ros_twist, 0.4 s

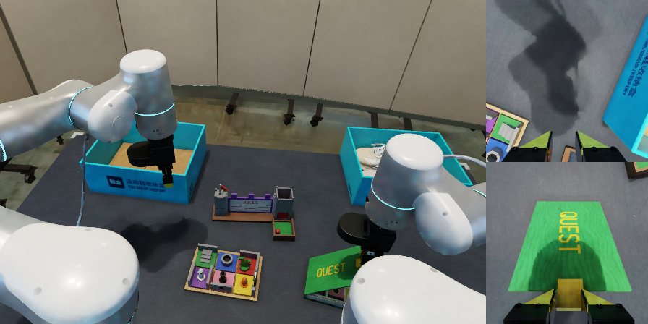R 517 -310 163, 1 0 -100, 98 -19 1, 24. L 683 234 222, 0 0 -100, 95 32 0, 22. Camera 15 -3 911, 75 3 -66, 7 -100 4

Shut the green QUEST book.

right_twist: {linear: {x: -0.017, y: -0.082, z: -0.119}, angular: {x: 0.15, y: -0.04, z: 0.01}}
right_gripper: {position: 0.020}
left_twist: {linear: {x: 0.000, y: 0.000, z: 0.000}, angular: {x: 0.00, y: 0.00, z: 0.00}}
left_gripper: {position: 0.022}
